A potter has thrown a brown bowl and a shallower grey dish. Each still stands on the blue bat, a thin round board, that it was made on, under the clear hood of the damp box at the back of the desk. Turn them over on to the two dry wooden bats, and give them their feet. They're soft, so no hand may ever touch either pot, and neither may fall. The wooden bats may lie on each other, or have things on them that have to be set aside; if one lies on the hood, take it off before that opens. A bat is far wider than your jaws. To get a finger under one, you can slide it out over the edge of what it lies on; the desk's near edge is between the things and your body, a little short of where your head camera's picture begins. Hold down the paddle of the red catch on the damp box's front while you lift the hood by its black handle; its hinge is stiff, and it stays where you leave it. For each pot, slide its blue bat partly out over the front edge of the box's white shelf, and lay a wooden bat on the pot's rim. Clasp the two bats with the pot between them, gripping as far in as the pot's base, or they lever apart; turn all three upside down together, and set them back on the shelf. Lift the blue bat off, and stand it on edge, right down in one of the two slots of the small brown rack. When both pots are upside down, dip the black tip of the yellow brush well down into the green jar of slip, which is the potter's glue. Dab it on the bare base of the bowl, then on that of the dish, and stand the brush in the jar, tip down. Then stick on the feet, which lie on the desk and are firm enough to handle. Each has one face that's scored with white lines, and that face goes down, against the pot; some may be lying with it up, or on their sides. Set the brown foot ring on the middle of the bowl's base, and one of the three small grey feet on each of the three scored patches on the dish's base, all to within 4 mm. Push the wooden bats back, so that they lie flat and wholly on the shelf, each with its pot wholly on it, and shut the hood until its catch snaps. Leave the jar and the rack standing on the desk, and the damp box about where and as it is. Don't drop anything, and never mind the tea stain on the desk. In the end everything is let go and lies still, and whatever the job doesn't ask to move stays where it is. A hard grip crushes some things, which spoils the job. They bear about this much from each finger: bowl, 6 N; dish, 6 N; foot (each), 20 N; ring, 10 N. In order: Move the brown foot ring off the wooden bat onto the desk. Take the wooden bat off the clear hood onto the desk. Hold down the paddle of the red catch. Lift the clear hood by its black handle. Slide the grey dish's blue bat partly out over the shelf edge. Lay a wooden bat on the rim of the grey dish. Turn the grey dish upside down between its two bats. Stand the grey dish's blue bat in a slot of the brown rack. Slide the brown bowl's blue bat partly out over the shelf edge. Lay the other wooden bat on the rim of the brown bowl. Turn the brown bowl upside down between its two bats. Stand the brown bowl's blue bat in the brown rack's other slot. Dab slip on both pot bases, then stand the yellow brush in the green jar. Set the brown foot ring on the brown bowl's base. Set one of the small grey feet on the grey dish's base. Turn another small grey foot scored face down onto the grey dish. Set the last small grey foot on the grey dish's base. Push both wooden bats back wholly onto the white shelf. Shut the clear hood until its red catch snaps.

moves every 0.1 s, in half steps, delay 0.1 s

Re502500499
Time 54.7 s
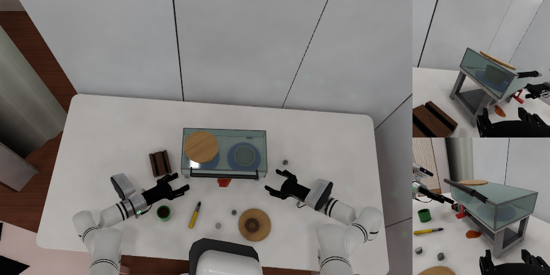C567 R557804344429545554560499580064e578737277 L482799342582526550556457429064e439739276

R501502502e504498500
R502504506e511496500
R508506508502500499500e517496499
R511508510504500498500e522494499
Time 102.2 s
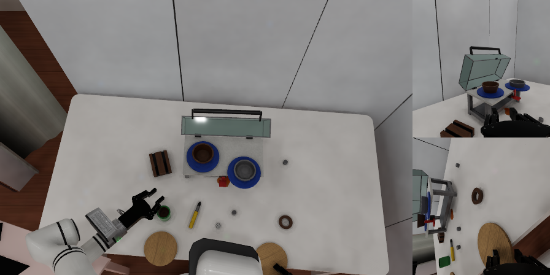C567 R560821272448559562538581455036e613724241 L465783327570518569570500428029e414719285

R501472506503500503483
R500466504505500502490
R501464502503500503500
R501464502504500505500
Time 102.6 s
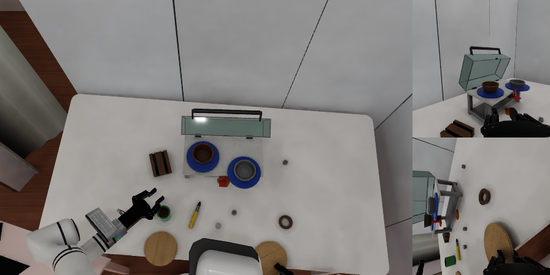C567 R558816273447556564536583457019e615722241 L465783327570518569570500428029e414719285

R502466504
R500466504505500502500
R502466504506500504500
R503480501503500501481e504494509
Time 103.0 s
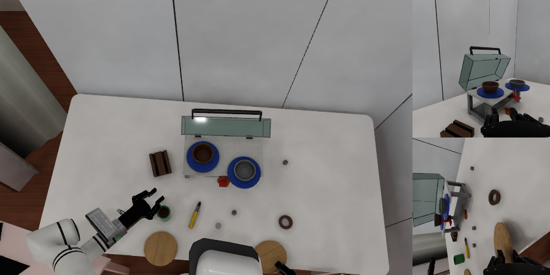C567 R558809274446553565534585459019e617719242 L465783327570518569570500428029e414719285

R503494497500500500481e502498510
R504498505500500500493
hold
hold
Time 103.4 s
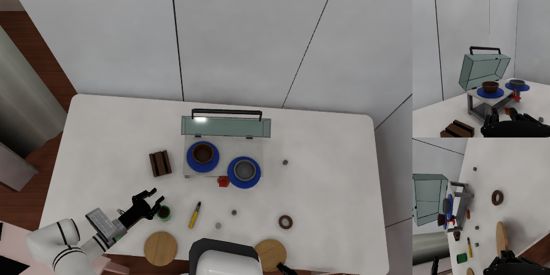C567 R558807274445551566533586461006e617718243 L465783327570518569570500428029e414719285

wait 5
R500488500
R500474500
R503468501
R503468501
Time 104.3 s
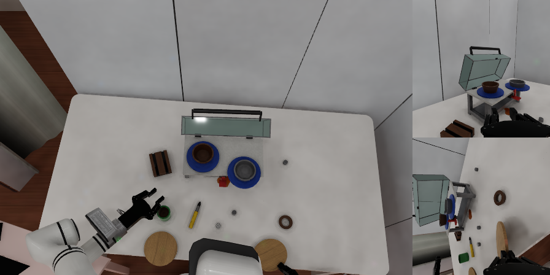C567 R558803274445552566533586460006e619716243 L465783327570518569570500428029e414719285

R498458516515502509496
R492448532530504520496
R477438562534504523496
R463432586532504523496
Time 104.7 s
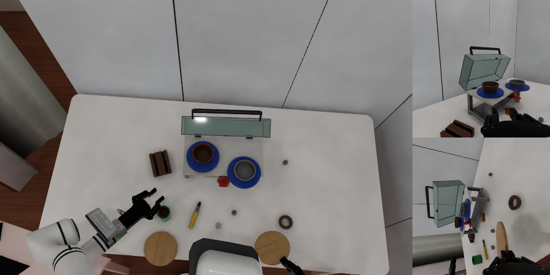C567 R558794280443538573525593471006e618716243 L465783327570518569570500428029e414719285

R464434603528504520496
R464442603522502517496e484518564
R464450609517502514496e483514573
R462452614517502514496
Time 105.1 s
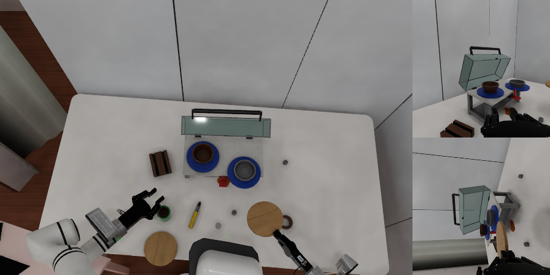C567 R552782300442517580512599488006e615720251 L465783327570518569570500428029e414719285

R459466613514502512496
R459478613511502510496
R459498607508500509496
R460516600508500508496e442534558
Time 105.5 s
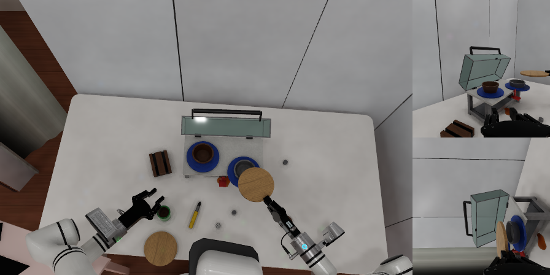C567 R546776322443505582504600496006e612722262 L465783327570518569570500428029e414719285

R467524571506500504496e444536542
R470520548506500504496
R483512521
R489502505
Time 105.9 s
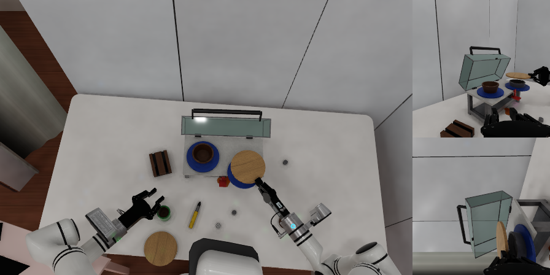C567 R540781338443500582500600500006e601729270 L465783327570518569570500428029e414719285

R496498500
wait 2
R497514497
R496528495497500499496
R494526492
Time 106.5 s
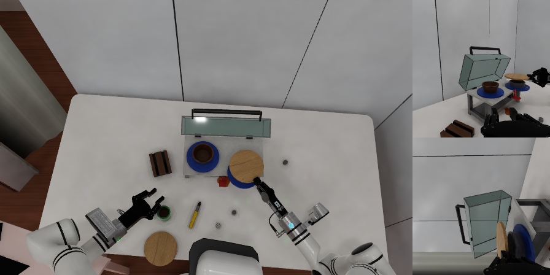C567 R539782338443500582500600500006e599731269 L465783327570518569570500428029e414719285

R496518495
R498512496
R498508494
R498504496
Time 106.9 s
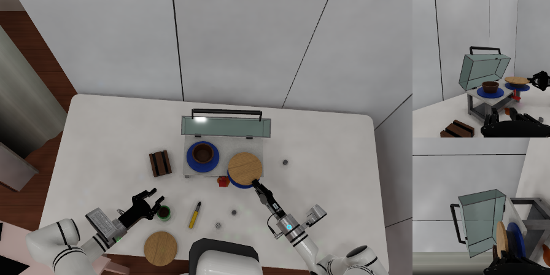C567 R539786338443501582501600499006e597733268 L465783327570518569570500428029e414719285

hold
R499500498501500502514
R499500498501500502514
R498502496500500500510
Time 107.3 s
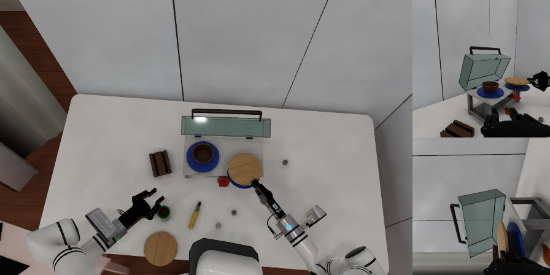C567 R539786338443500582500600500012e596733268 L465783327570518569570500428029e414719285

hold
hold
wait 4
R510500487
R521500473
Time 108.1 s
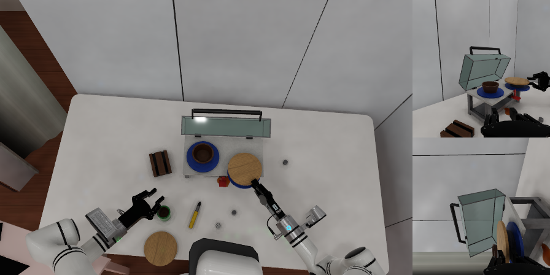C567 R539786337443500582500600500018e596734267 L465783327570518569570500428029e414719285

R528500468
R528500468
R516502476500512500500
R505506487500522500500
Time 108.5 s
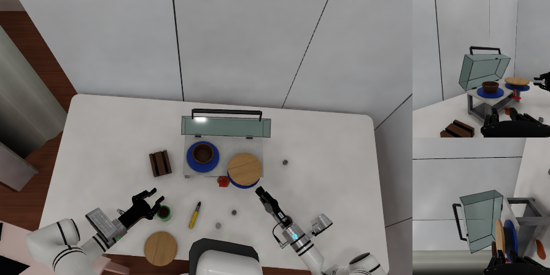C567 R543786331444500583501600500018e598734263 L465783327570518569570500428029e414719285

R484516489499532503500
R475522491499536503500
R468516496498528505536
R478508509499520503536
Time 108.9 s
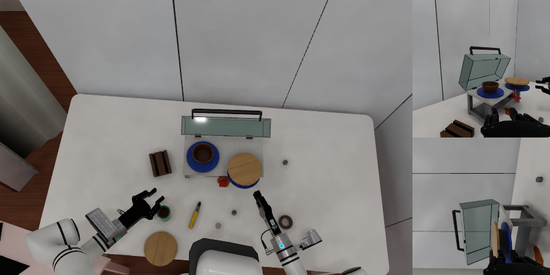C567 R540789329463500593501600500025e592740256 L465783327570518569570500428029e414719285

R489504509501510502522
R494502502498504501505
hold
R504500500
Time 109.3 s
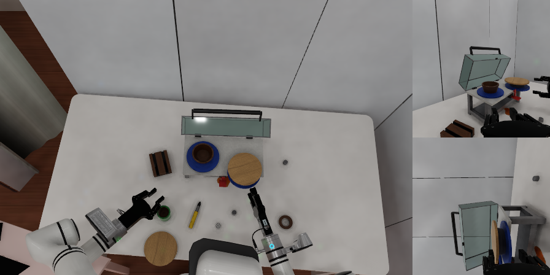C567 R538790330469500595500600500053e587742254 L465783327570518569570500428029e414719285

R507500501
R505500502
hold
hold
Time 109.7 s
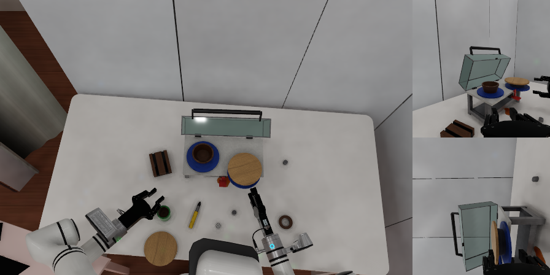C567 R538790330470500595500600500053e587742255 L465783327570518569570500428029e414719285

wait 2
R493500520
R487500540
R481498547
R479500546
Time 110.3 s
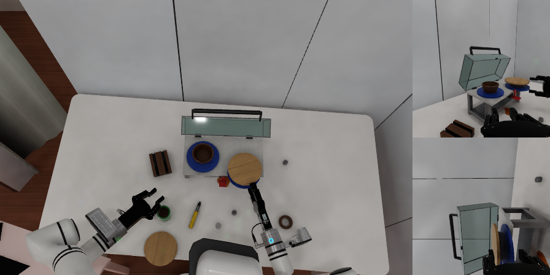C567 R538790334471501596501600499053e587742256 L465783327570518569570500428029e414719285

R483500531
R486498517
R491500510
R494500507
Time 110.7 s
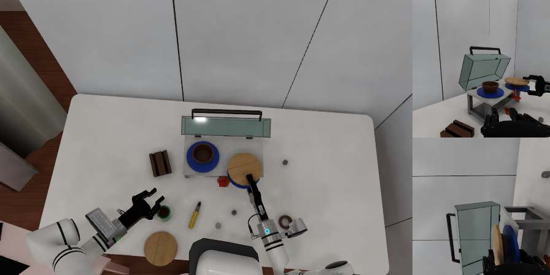C567 R535790341470501595501600500053e584742260 L465783327570518569570500428029e414719285

R494500502
R496500500
R496500500501498502495
R497500499501498502495
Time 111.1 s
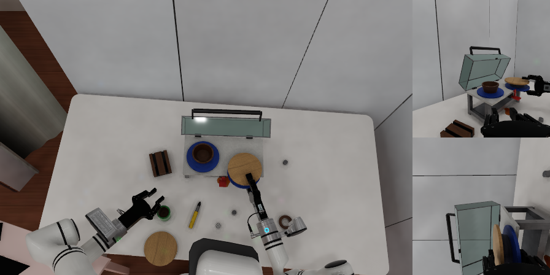C567 R535790342470501595501600500053e584742261 L465783327570518569570500428029e414719285

R496498500502498499495
R497498499500500500495
R497498499500500500495
R503500501500500500495
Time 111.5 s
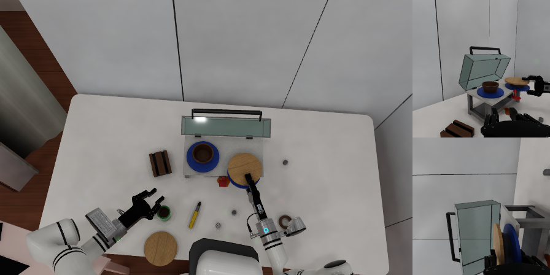C567 R534790342470500595500600500046e584742261 L465783327570518569570500428029e414719285

R504502500500500500495
R502500499500500500495
R500500500500500500495
R500500500500500500495
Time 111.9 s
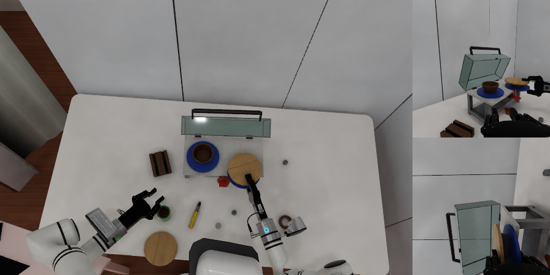C567 R535790342470500595500600500039e584742261 L465783327570518569570500428029e414719285

R500500500500500500495
R500500500500500500495
hold
hold
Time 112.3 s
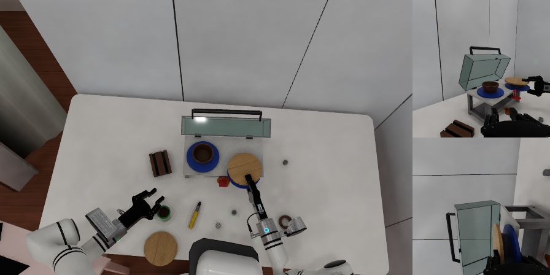C567 R535790342470500595500600500033e584742261 L465783327570518569570500428029e414719285

hold
R500492500
R500484500
R501474502503500497500
R503468503503500492500
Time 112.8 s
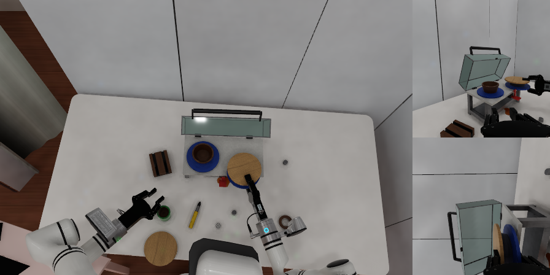C567 R534788341469500595501600500033e586741261 L465783327570518569570500428029e414719285

R503462503510500474500
R506460504515502454500
R506458504521502437500
R503458503524500424500
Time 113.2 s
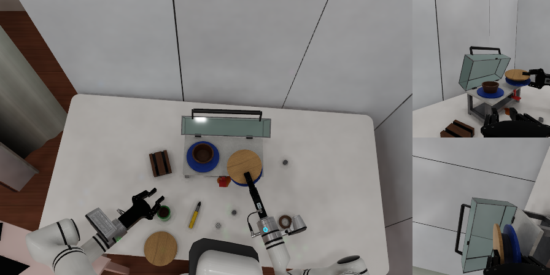C567 R534782341470500595522597507033e591738263 L465783327570518569570500428029e414719285

R506474504528500418500e509484527
R504490505528500414500e495492528
R501494506531500410500
R498494501531500410500
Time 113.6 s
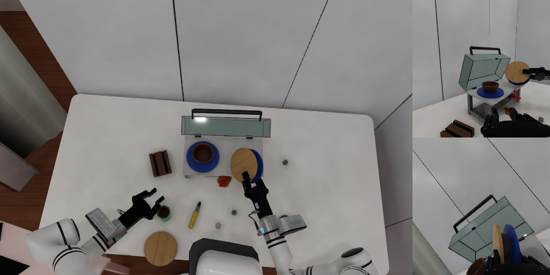C567 R535777342470501595581553525033e594735267 L465783327570518569570500428029e414719285

R498498501530500409500
R496498502528500409500
R498496501530500409500
R498496501529500411500e481496528
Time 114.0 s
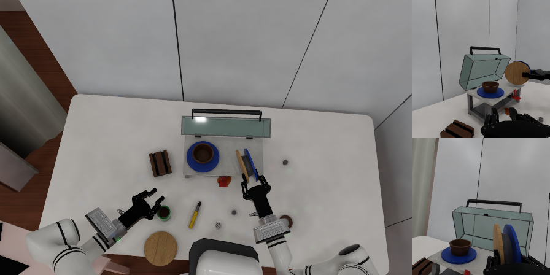C567 R535777342470501595593479530033e592735270 L465783327570518569570500428029e414719285

R496496502529500411500e479496531
R496490506530500413500
R496500502528500418500
R496506502527500421500
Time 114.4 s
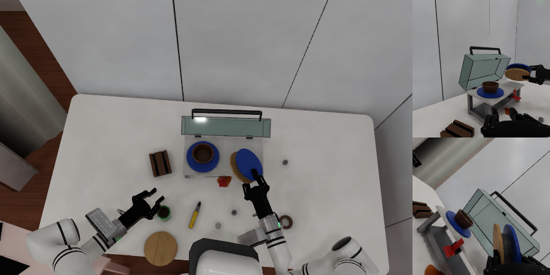C567 R535777342470501595556419518033e589734273 L465783327570518569570500428029e414719285

R496522502523500431500
R496532502520500441500
R496534500514500457500e466518493
R495532498508500473500e469516489
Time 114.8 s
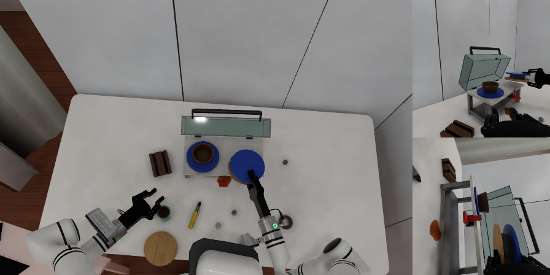C567 R536781342470500595512401504033e585736273 L465783327570518569570500428029e414719285

R496520500505500487500
R495516498
R497508497
R497502497
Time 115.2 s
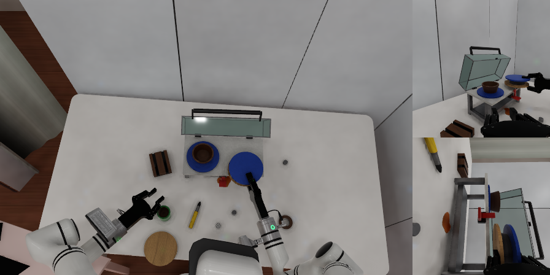C567 R535786342470500595499400500033e581739271 L465783327570518569570500428029e414719285

hold
hold
hold
hold
hold
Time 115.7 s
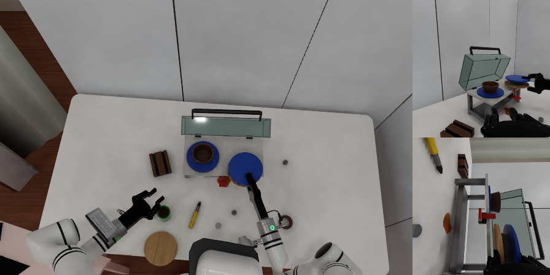C567 R535787342470500595500400500033e580739271 L465783327570518569570500428029e414719285

hold
R500506500
R500512500
R499514498
R499512498
R500510500
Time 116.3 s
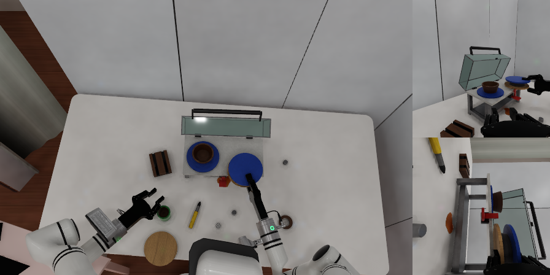C567 R535788342470500595500400500033e579740270 L465783327570518569570500428029e414719285

R500508500
R499504498
hold
R497502499500500500518
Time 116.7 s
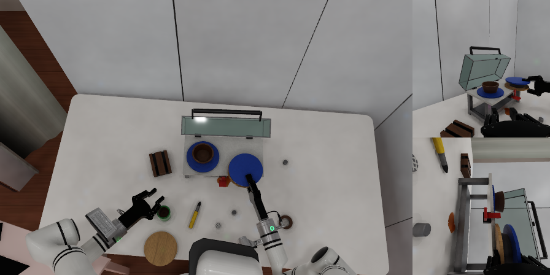C567 R535789342470500595500400500033e578741268 L465783327570518569570500428029e414719285

R499502498500500500518
R500502500500500500511
hold
hold
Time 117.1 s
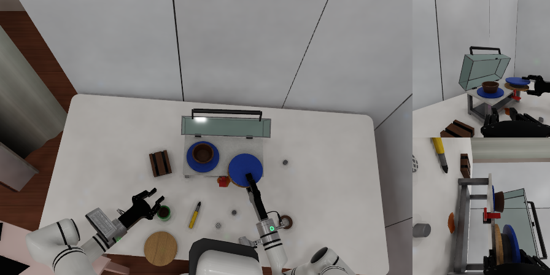C567 R535789342470500595500400500050e578741268 L465783327570518569570500428029e415720285

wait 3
R507500480 L530502504485496480500
R512500462 L558504508471494462500
R518500455 L588506508458496448488
R520500456 L603506512450496439488
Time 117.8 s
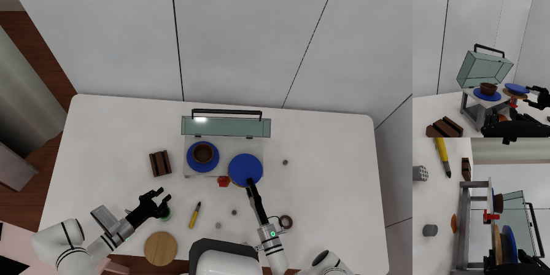C567 R536790337469500595500400500050e579742266 L472784328571515569570475433027e418722285

R520500456 L611506511447498438492
R520500455 L612506508445498439500
R520500470486496519500 L611506509446500440500e568528506
R519500483471492539500 L611506509446502440500e572530500
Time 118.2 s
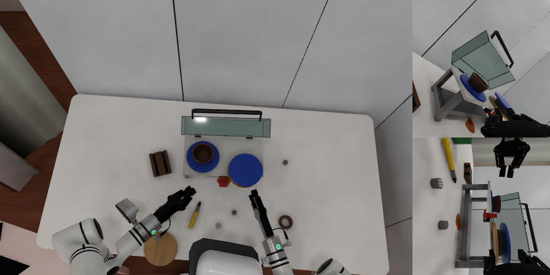C567 R539790328469500595500400500050e581743262 L491784331574509567551428453017e426726286

R537494499461492552500 L610502513449502443500
R550492505453492562500 L605506511450504445500
R561486511447492560500 L579506507463504459500
R564484512446492556500 L557504501476504474500
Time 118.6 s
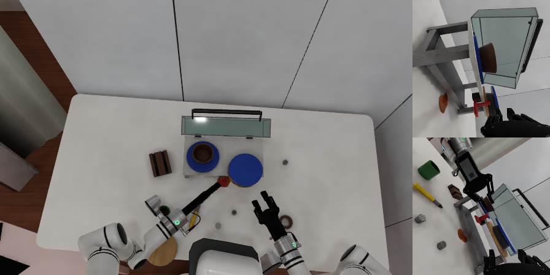C567 R545790325459517590545418535050e596731270 L514786335577501564508401492017e440733285

R562478512446494552500 L529502501486502488500
R559476510445494550500 L510502498
R551474508445496543500
R545476509446494536500e512404547
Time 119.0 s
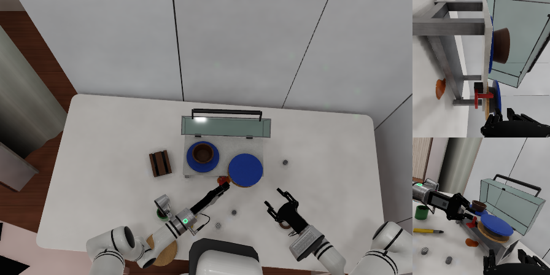C567 R555787325445534576570468564050e608711280 L519786335578500562500400500017e444735283

R533478510461496526500e498432536
R522482515478496514500
R509492505488498507500 Le491504493
R504496505 Le491504493
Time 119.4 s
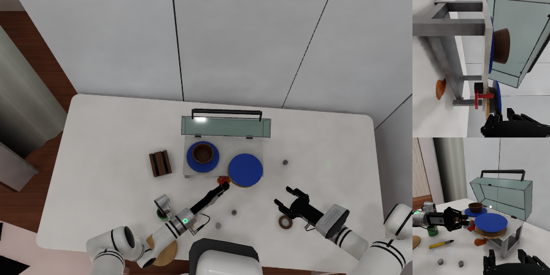C567 R561784326437542565571500570050e609699287 L519786335578500563500400500017e444735283

R501498502 L498504496
hold
hold
hold
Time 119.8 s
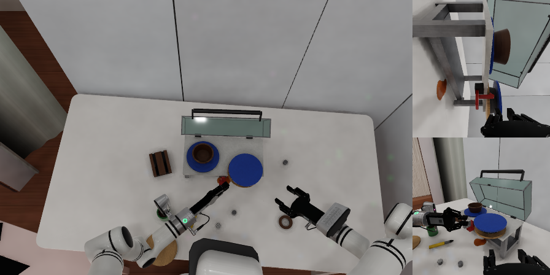C567 R561784326436543564571501570050e609698287 L519787335578501562501400500017e443735283

hold
hold
hold
L510500509
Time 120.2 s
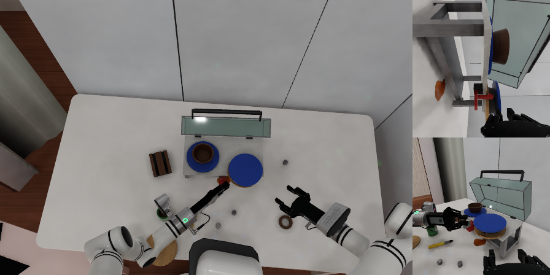C567 R561784326436543564571500570050e609698287 L519786335578500562500400500017e443735283

L523500518
L532498523
L534498523
L526498515
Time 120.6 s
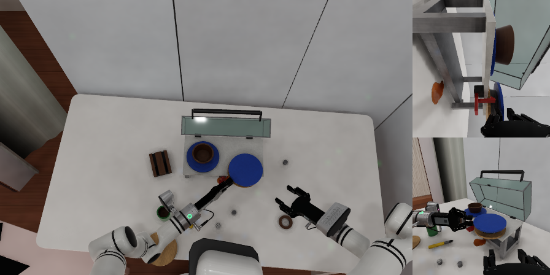C567 R562784326436543564571500570050e609698287 L523786339578501563501400500017e446735283

L519496509
L509498505
L503498503
L503498501502500499482
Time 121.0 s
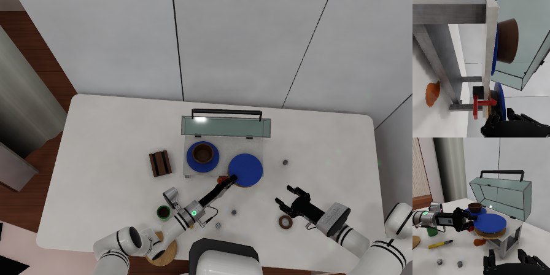C567 R562784326436543564571500570050e609698287 L526786341578500563500400500017e448735283

L503498501500500500482
L502500499499500498493
L501500502500500500495e495504493
L502500499500500500495
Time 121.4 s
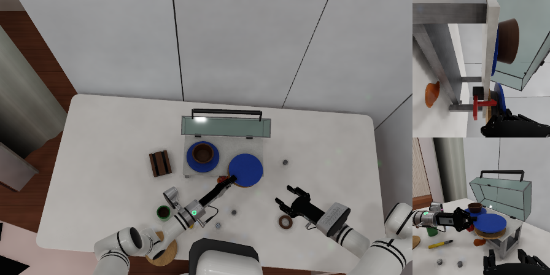C567 R562784326436543564571500570050e609698287 L526786341578500563500400500006e448735282

L500502496500502500495
hold
hold
hold
